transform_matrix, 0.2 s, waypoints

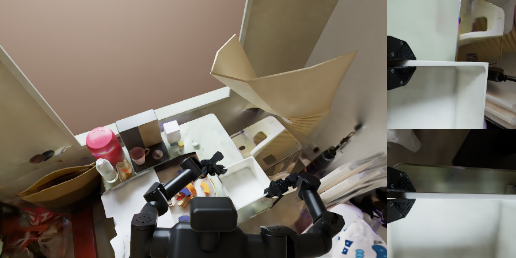R 378 -385 122, -2 30 -95, 85 50 14, 10. L 522 -123 129, 29 -64 -71, -86 -50 10, 10. Camera -106 42 1516, 56 4 -83, 7 -100 0
right matrix: -0.520 0.854 -0.024 0.378 0.811 0.502 0.301 -0.385 0.269 0.137 -0.953 0.122; gripper: 0.010
left matrix: 0.421 -0.860 0.289 0.522 -0.580 -0.500 -0.643 -0.123 0.697 0.103 -0.709 0.129; gripper: 0.010

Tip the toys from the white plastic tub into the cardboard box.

right matrix: -0.512 0.859 -0.023 0.378 0.815 0.494 0.302 -0.384 0.271 0.136 -0.953 0.115; gripper: 0.000
left matrix: 0.420 -0.863 0.280 0.522 -0.579 -0.492 -0.650 -0.124 0.699 0.111 -0.706 0.118; gripper: 0.000
